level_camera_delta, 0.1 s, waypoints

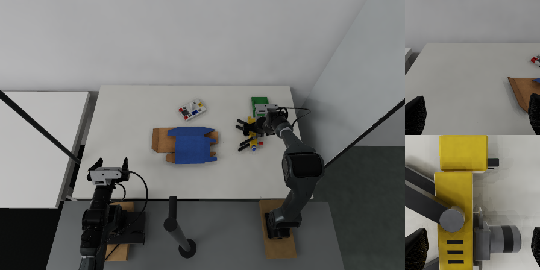R 249 968 538, -1 99 17, 100 0 3, 94. L -333 852 349, 1 25 97, 100 -3 -1, 94. Camera 1014, 0 88 48, 100 0 0

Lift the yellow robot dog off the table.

R500509502500500499500
